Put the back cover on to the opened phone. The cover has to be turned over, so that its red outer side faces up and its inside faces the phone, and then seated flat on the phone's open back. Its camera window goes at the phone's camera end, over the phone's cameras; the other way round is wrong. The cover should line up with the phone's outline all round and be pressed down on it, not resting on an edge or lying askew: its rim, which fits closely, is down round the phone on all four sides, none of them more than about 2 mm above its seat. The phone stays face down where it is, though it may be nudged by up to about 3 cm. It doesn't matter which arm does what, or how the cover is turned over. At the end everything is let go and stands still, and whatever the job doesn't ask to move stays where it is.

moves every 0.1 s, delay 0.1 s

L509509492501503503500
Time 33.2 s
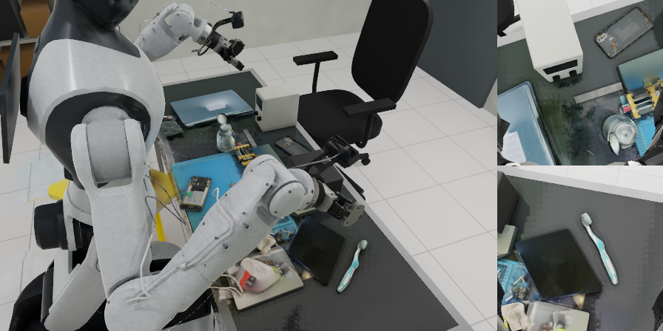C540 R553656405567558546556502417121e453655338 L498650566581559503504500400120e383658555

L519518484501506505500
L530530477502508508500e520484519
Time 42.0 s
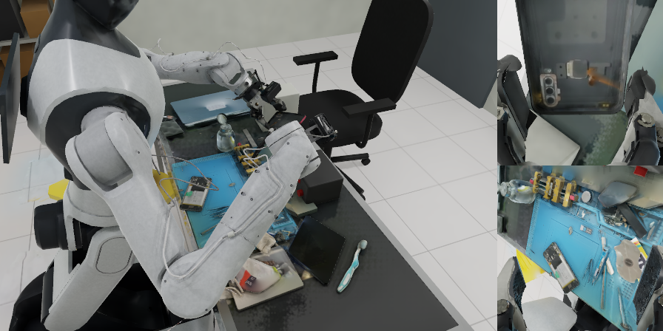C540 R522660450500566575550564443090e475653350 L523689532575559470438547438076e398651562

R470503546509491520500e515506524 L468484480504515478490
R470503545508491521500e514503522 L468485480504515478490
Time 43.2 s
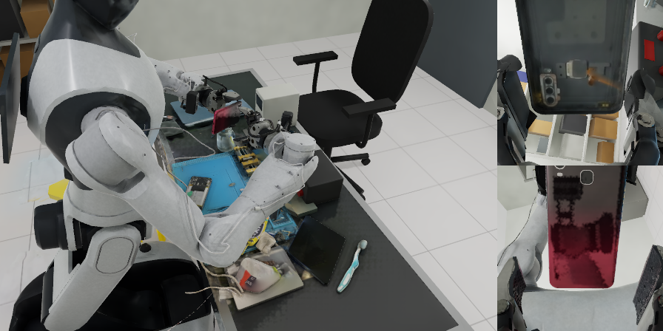C540 R489662493437508578488597481090e480665383 L488667508564493423486597479076e375641566

R491503506 L493490495500502496490
R497499502 L498497499
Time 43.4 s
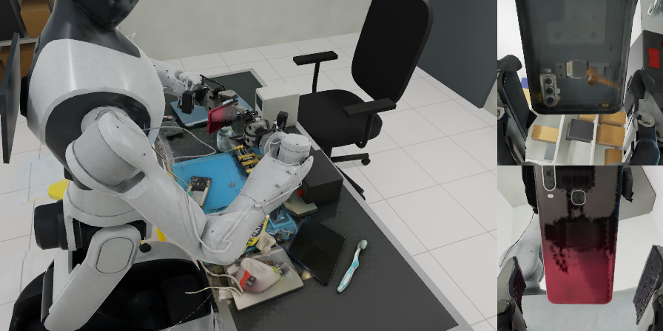C540 R487663494437509577489597480090e481665383 L486665506562491422489597480076e374640566

hold
L501499502
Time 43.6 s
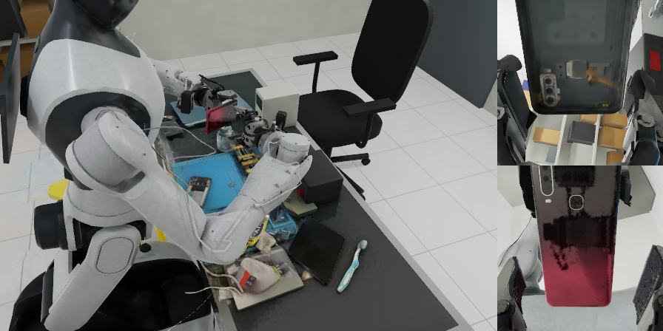C540 R487663494437509577489597480090e481665383 L486665506562491422489597480076e374640566

L501499501
L501499501
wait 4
R491499505
R482497509
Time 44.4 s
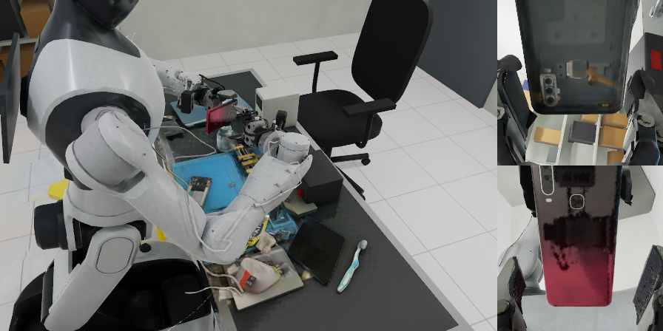C540 R486662495437509578489597480090e480666383 L486665506562491422489597480076e374640566

R480498509
R484501508
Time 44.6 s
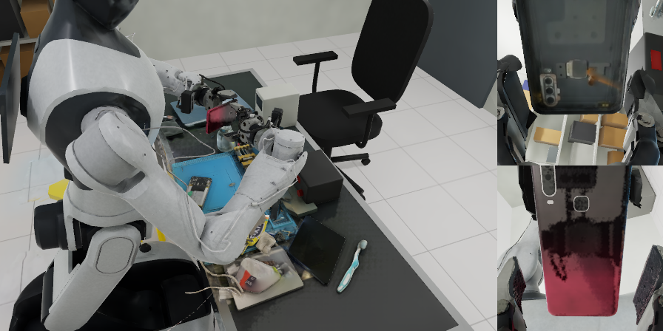C540 R482662497437509577489597480090e479666384 L486665506562491422489597480076e374640566

R488502506e500500498
R489502504e501499497
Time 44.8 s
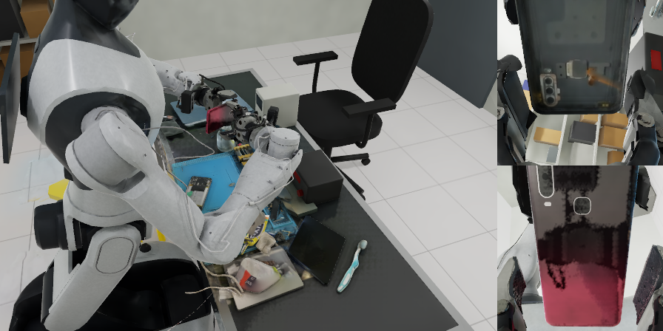C540 R479662499437508577488597480090e479667384 L486665506562491422489597480076e374640566

R494502502
R496501502
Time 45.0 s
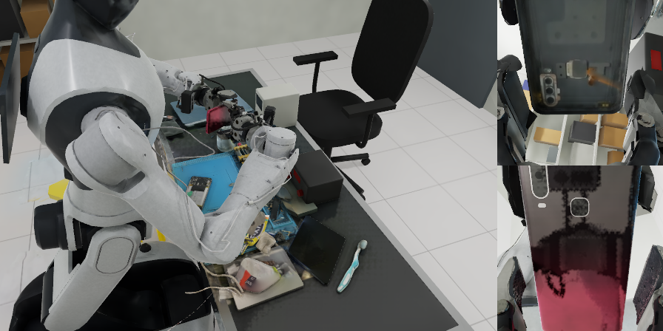C540 R478662500437509577489597480090e479667384 L486665506562491422489597480076e374640566

R498500501499500499476
R498500500499500499476
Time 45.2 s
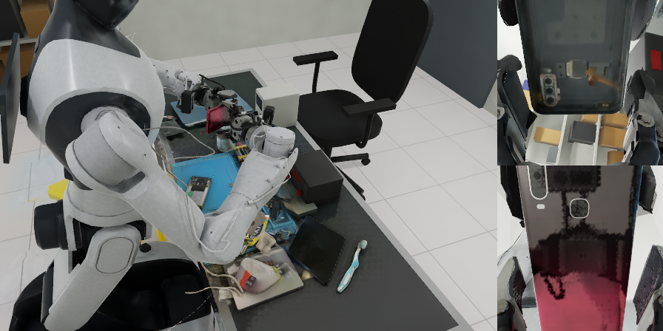C540 R478662500437509577489597479082e479667384 L486664506562490422489597480076e374640566

R500500500500500500486
R500501499500500500487
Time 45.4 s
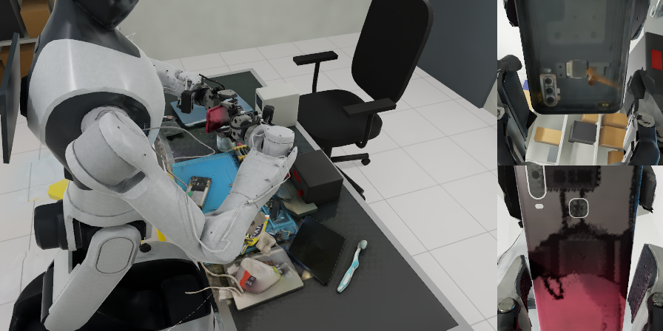C540 R478662500437510577489597479081e479667384 L487664506562490422490597480076e374640566

R500501499500500500487
R500501499500500500487
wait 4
L500500500500500500520
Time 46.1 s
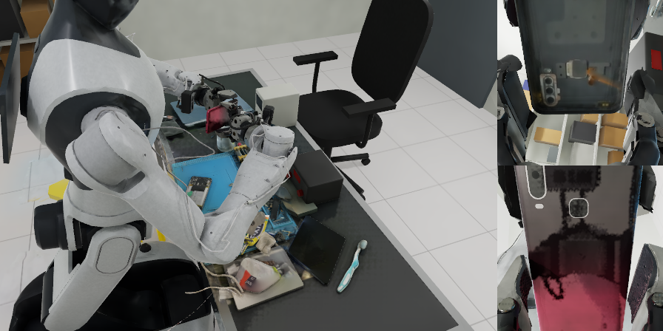C540 R478662500437510577489597479081e479667384 L486664506562491422489597480076e374640566

L500500500500500500520
L500500501500500500514
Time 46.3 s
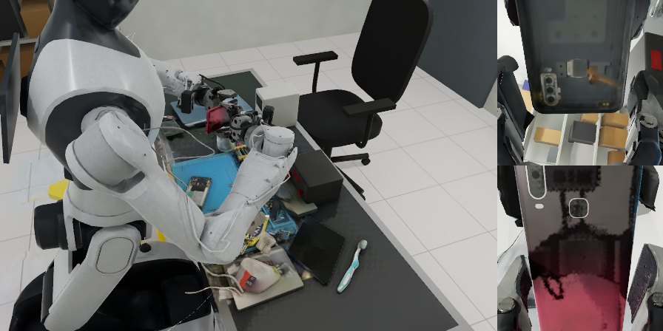C540 R478662500437510577489597479081e479667384 L486665506562491422489597480092e374640566

hold
hold
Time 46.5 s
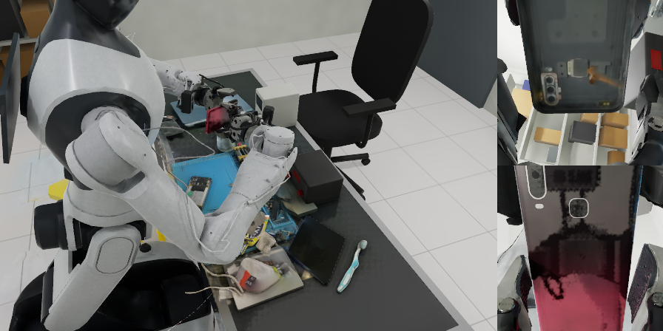C540 R478662500437510577489597479081e479667384 L487665506562491422489597480094e374640566

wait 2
L494500504
L487500508
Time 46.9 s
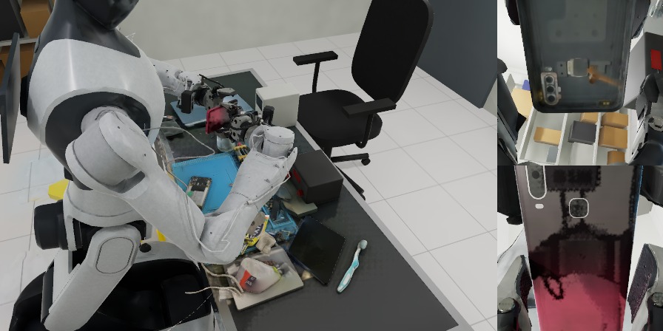C540 R478662500437510577489597479081e479667384 L486664507562490422490597480094e374639567

R504503496499498494490 L485501508
R508506492497497489490 L486501506
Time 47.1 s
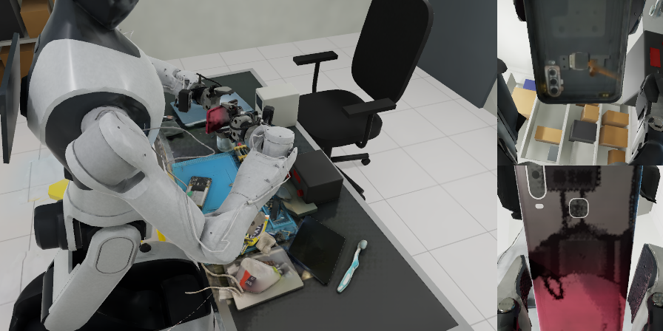C540 R478663499436512576493597479081e480666383 L483665509562490422490597480094e372637567

R508512489495494481490 L484500508
R504518488494492474490 L481500511
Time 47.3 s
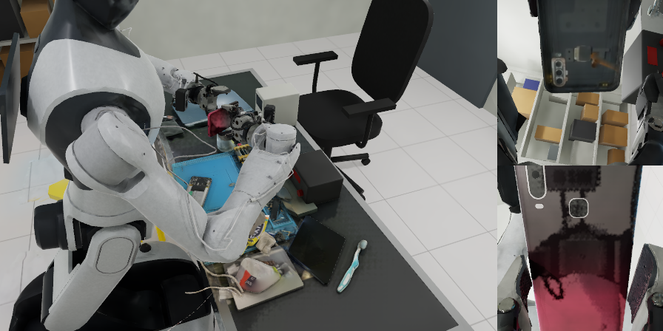C540 R479666497436523573506597475081e483663382 L480664511562490422490597479094e371633568

R500522487494491472490 L481501510
R497526486494490473490e519477491 L482502509
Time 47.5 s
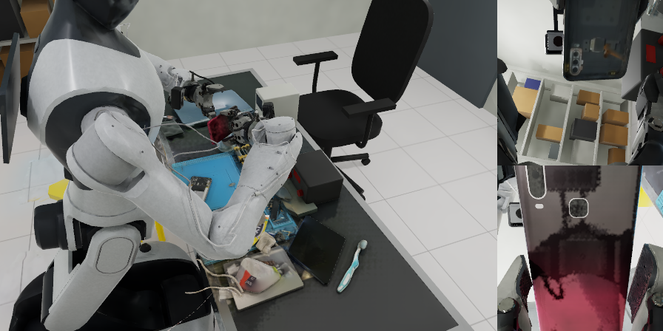C540 R480671494438539568528592472081e487659381 L476664513562490422490597480094e370629570

R493531486493490473490e516478490 L486501506
R493533486493491472490 L489501505
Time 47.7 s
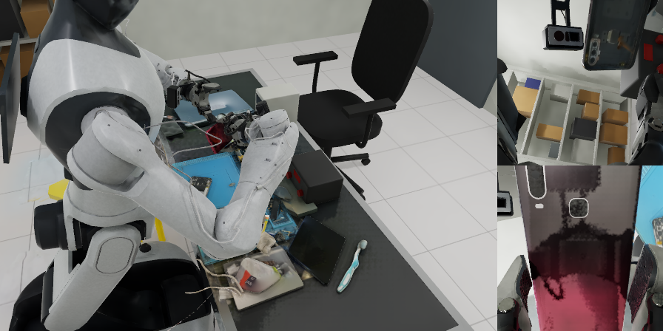C540 R478677492443555561547583470081e490655379 L473665515562491422490597480094e369625571

R490534486494491473490 L494500502
R489536486494491473490 L498501499
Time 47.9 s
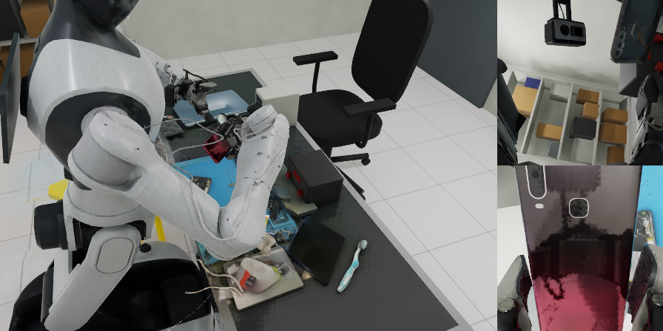C540 R477685489452568555565570470081e492652378 L472665516562491422489597480094e369624571

R488537487493490473490
R488536488493490473490
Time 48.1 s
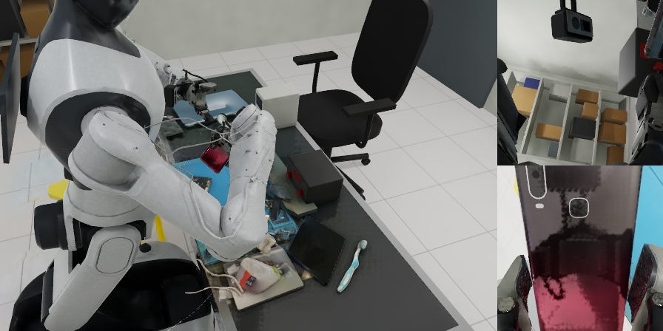C540 R475693486464580548579554471081e493651378 L472665516562491422489597480094e369623571

R488534490494490474490
R487532491494490474490
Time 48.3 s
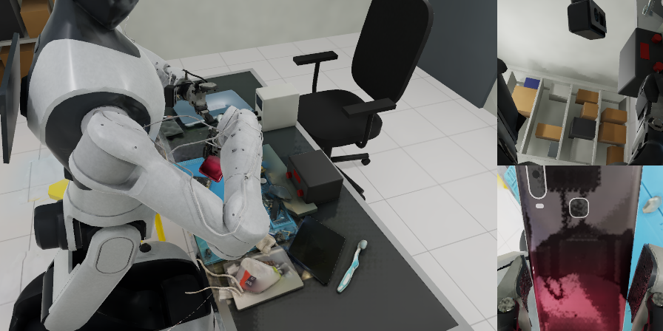C540 R473701484478588542590535475081e494649379 L472665516562491422489597480094e369623571

R489527493494491476490
R490522495494491478490
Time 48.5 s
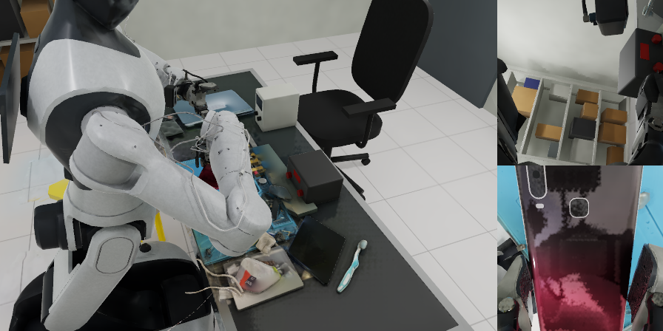C540 R472707482492592538596517479080e495648383 L472665516562491422489597480094e369624571

R494518497496494485490
R495515499497496491490
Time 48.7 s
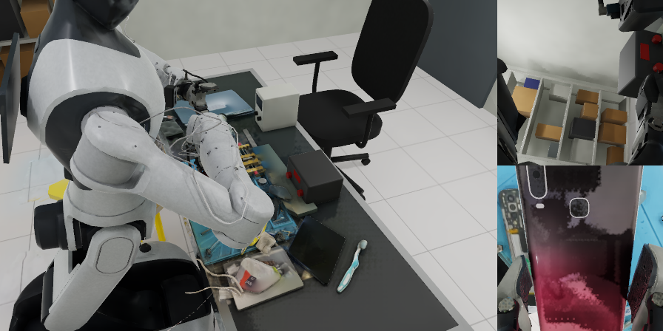C540 R470711482502594534599504484080e496648386 L472665516562491422489597480094e369624571

R500509499499498495490e503495508
R500503500
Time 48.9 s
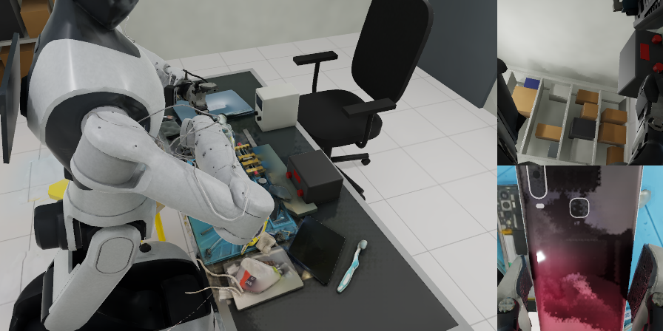C540 R469713481504594534599501485080e496647388 L472665515562491422489597480094e369624571

R503500500
hold
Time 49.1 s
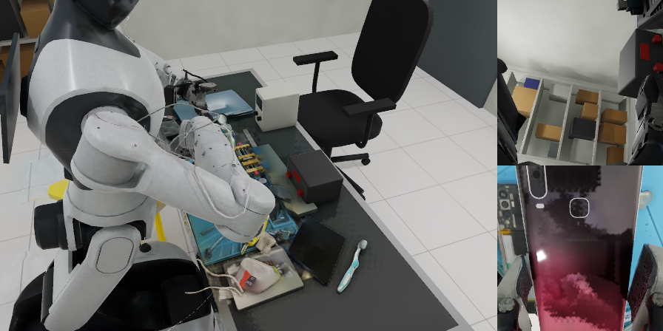C540 R470713481505594534599500486080e497647388 L472665515562491422489597480094e369624571

hold
hold
R494503498501501501508
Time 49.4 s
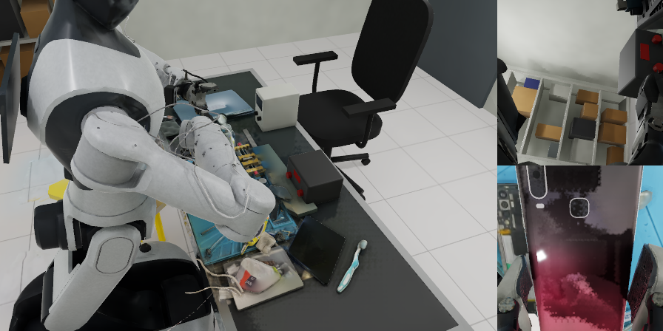C540 R470713481505594534599500486080e497647388 L472665515562491422489597480094e369624571

R488506495503501501500
R478510491504500502500
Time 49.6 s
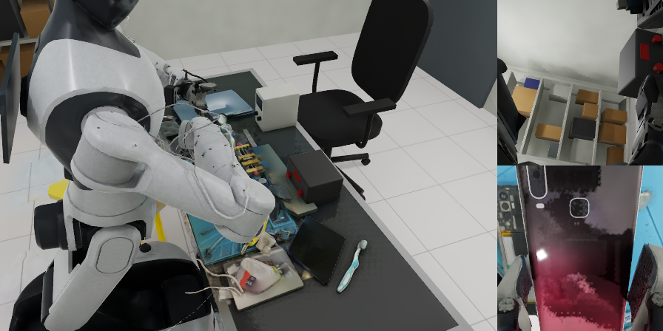C540 R468713481505593536599501484081e496648386 L472665515562491422489597480094e369624571

R473511489504500502500
R473512489504500503500
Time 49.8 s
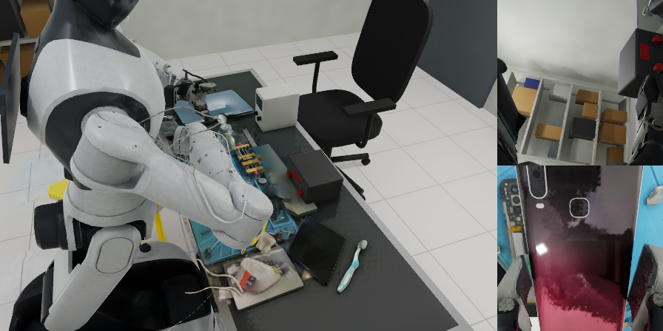C540 R464716479505592539599502484081e494650384 L472665515562491422489597480094e369624571

R476513490505500503500
R485513493504500502500
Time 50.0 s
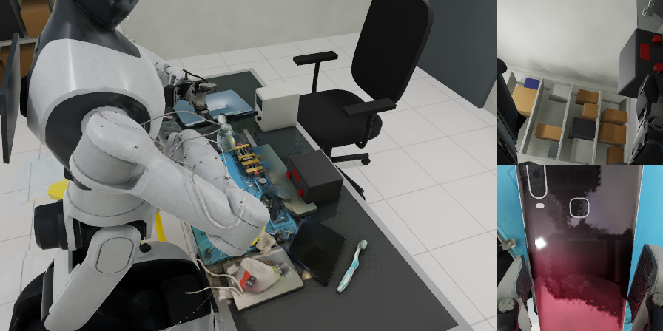C540 R459718478503590543599504484081e493652381 L472665515562491422489597480094e369624571

R490513495503500502500e488513487
R496511498e489511491
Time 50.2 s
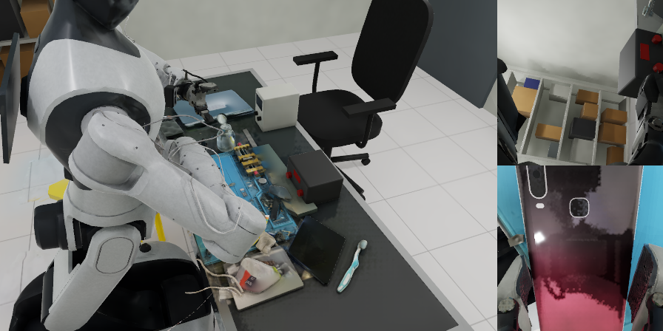C540 R457720477502589545599505485081e490654379 L472665515562491422489597480094e369624571

R498512498
R500508500
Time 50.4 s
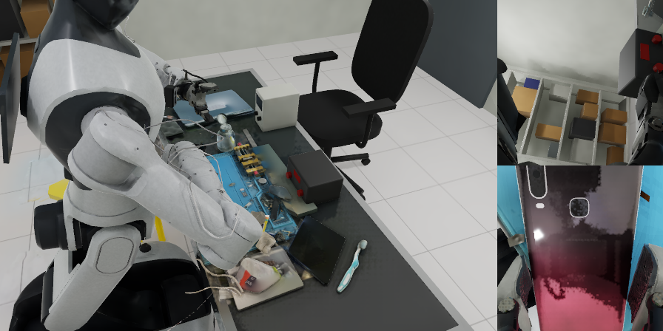C540 R457722477502589546599506485081e489656377 L472665515562491422489597480094e369624571

R500506499
R499503499
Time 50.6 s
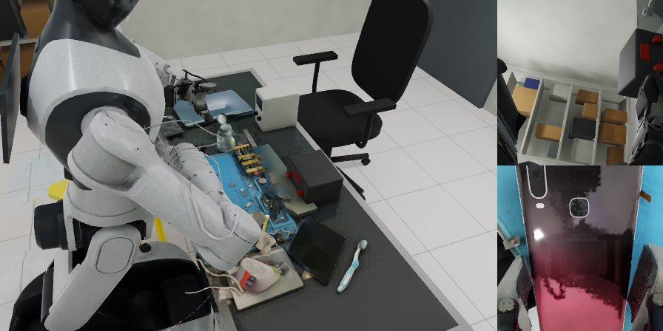C540 R457723477502589546599506484081e489656377 L472665515562491422489597480094e369624571

R499502499
hold
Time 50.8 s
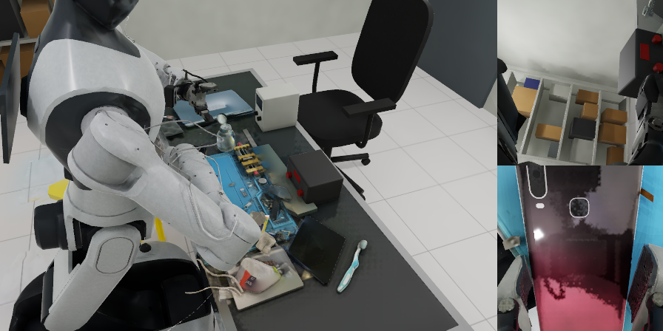C540 R457724477502589545599506484081e488656377 L472665515562491422489597480094e369624571

hold
R499501501
R498501502
R497500503
R497500503
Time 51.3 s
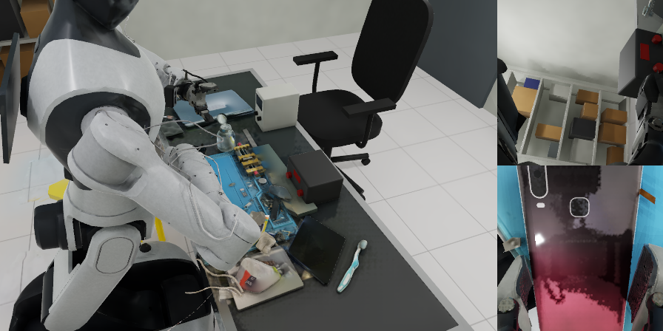C540 R456724477502589546599506484081e488656378 L472665515562491422489597480094e369624571

R498502503498500498500
R499503502497500497500
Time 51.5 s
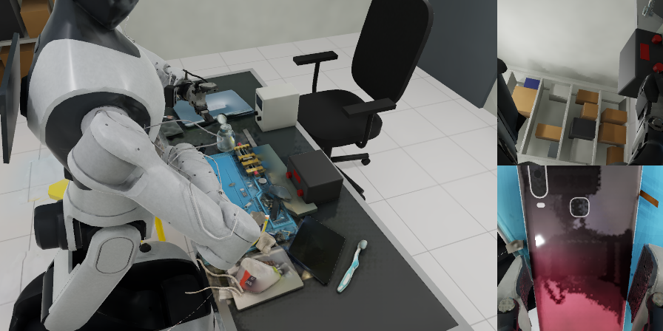C540 R456724477503590544599505484081e488657380 L472665515562491422489597480094e369624571

R499502503496500497500
R501502502496500497500
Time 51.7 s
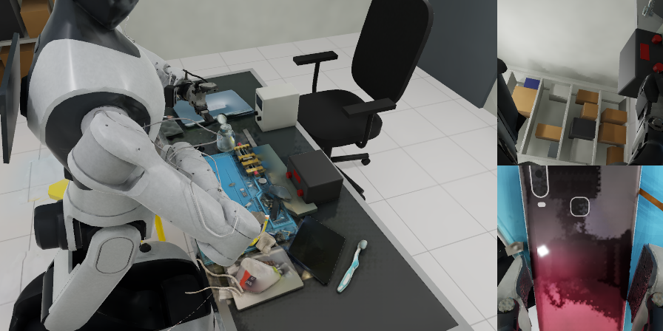C540 R456725478505591542599503483081e489657382 L472665515562491422489597480094e369624571

R501502503497500498500e496506508
R501502502496500500500e495507505
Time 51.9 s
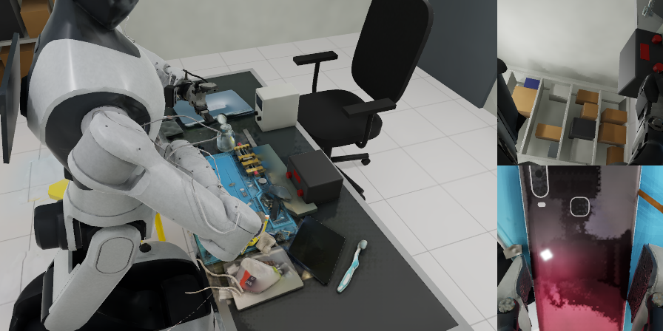C540 R456725478507592539599500484080e489658384 L472665515562491422489597480094e369624571

R498501502
R499500502
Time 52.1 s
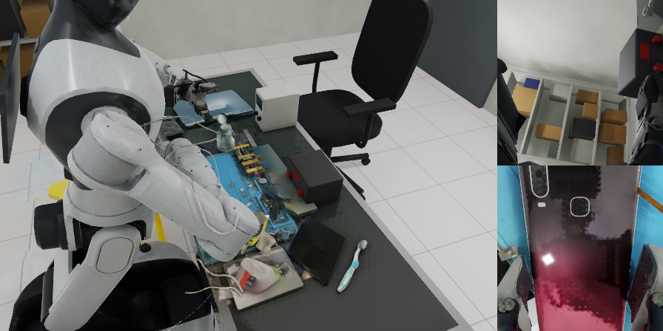C540 R456725478506593538599501484080e488658385 L472665515562491422489597480094e369624571

hold
hold
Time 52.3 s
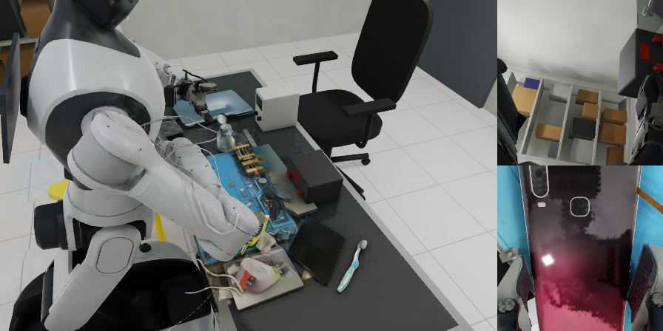C540 R456726478505593538599501484080e488659385 L472665515562491422489597480094e369624571

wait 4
R500500500499500500514
R500500500499500500508
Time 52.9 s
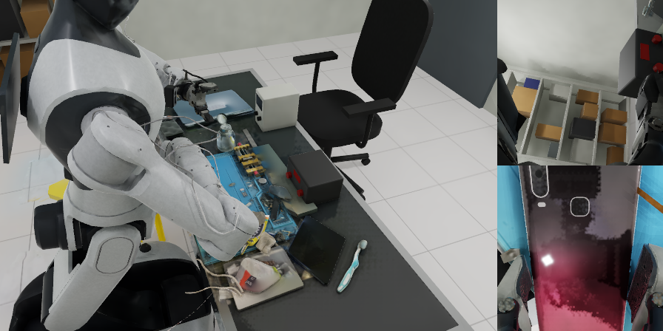C540 R456726478505593537599501484084e488659385 L472665515562491422489597480094e369624571

hold
hold
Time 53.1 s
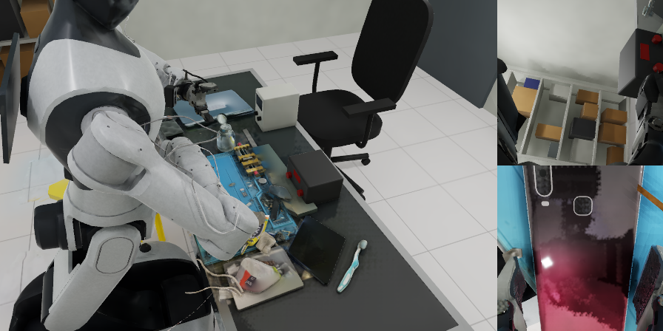C540 R456726478505593537599501484089e488659386 L472665515562491422489597480094e369624571

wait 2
R500496500
R500491500
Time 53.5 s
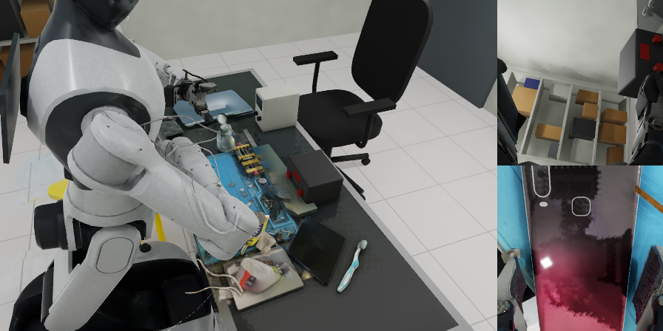C540 R456725478506593536599501483089e488658386 L472665515562491422489597480094e369624571

R499488505
R500489508
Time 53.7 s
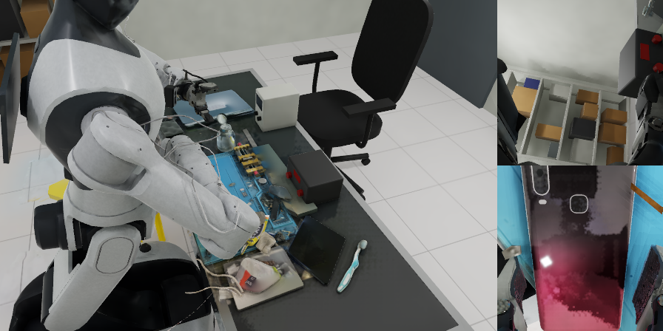C540 R456723479506593536599501483089e489658387 L472665515562491422489597480094e369624571

R500493509501500500462
R500497509501500500462
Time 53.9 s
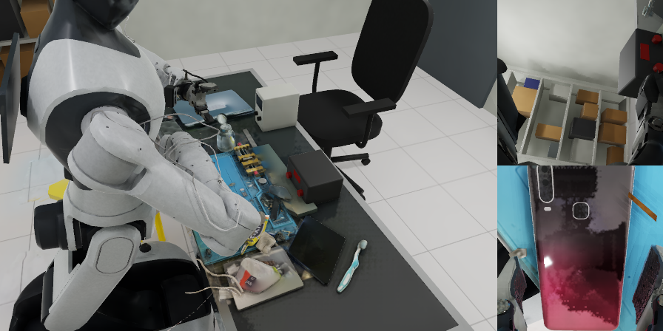C540 R456722481506593537599501484077e489658388 L472665515562491422489597480094e369624571

R500500506500500500475
R500500502500500500493
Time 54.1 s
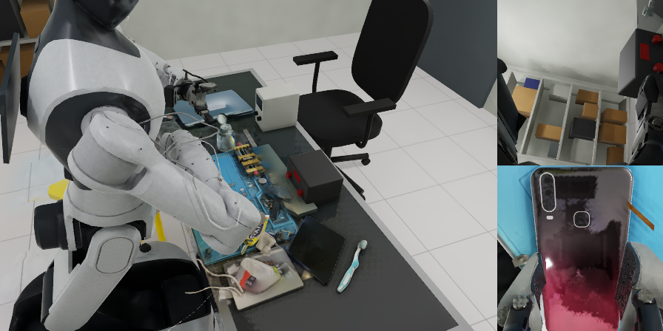C540 R456722482506593537599501483053e489658389 L472665515562491422489597480094e369624571

R500502500e496505498
R500504500e495506497
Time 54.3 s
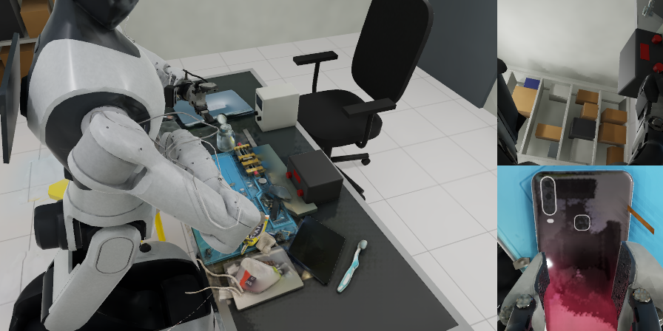C540 R457721482506593537599500484052e488658389 L472665515562491422489597480094e369624571

R499506499
R499506499
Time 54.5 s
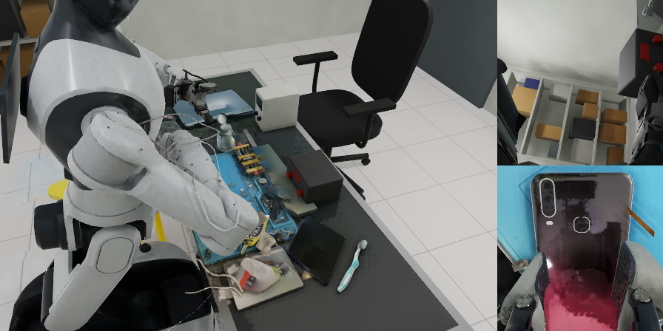C540 R456723482506593537599501483052e488659389 L472665515562491422489597480094e369624571

R499504499
R499503499
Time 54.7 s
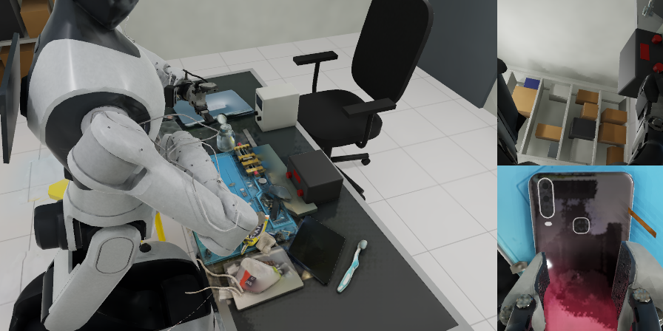C540 R457723482506593537599501483052e487659389 L472665515562491422489597480094e369624571

R499503498
R499502498
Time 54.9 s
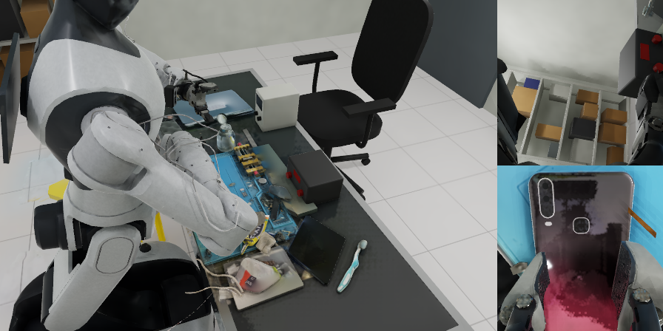C540 R457723483506592538599501483052e487659388 L472665515562491422489597480094e369624571

R499502498
R499503498
R499502498
R499502498
R499502498
R499502498
R499502498
R499502498
R499502498
R502492498500500503500
R504481497500500505500
R512474500505501512536
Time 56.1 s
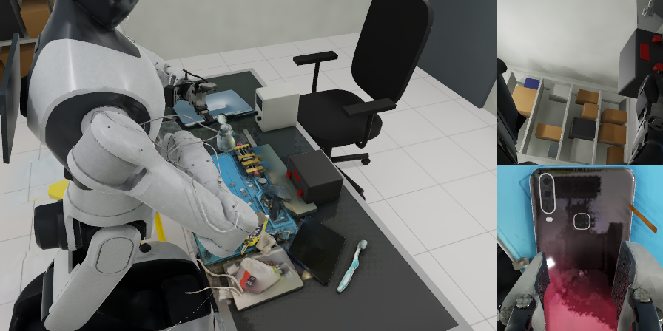C540 R457720481502593537598505483052e488659386 L472665515562491422489597480094e369624571

R517472502508501519536
R525476499508503521524
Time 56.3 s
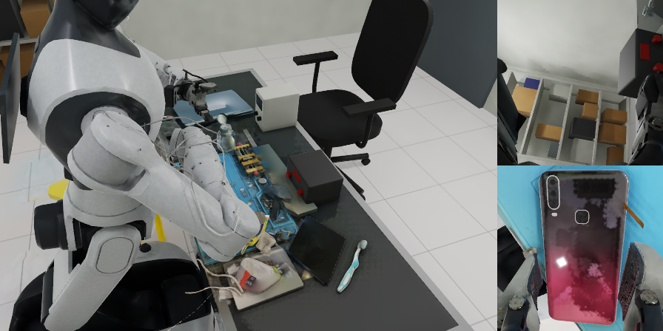C540 R459715481488590541597520485081e488657380 L472665515562491422489597480094e369624571

R528479499508503522506
R528483498507504520500
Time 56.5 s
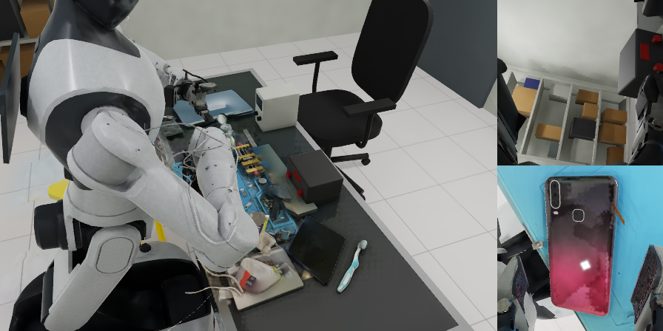C540 R463710481473584547592537486087e487656374 L472665515562491422489597480094e369624571

R526484499506504517500
R518487500505502513500
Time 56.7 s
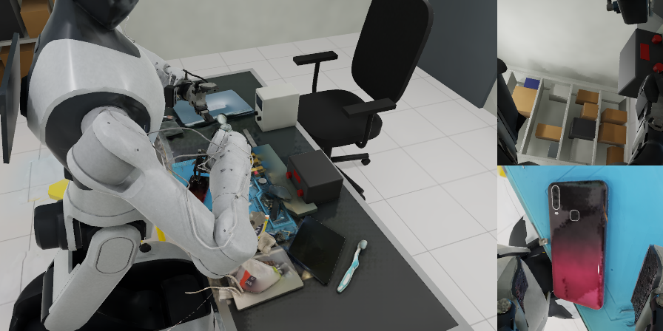C540 R468707481463577551585550486087e487656371 L472665515562491422489597480094e369624571

R514490500504502510500
R507495499502501505500
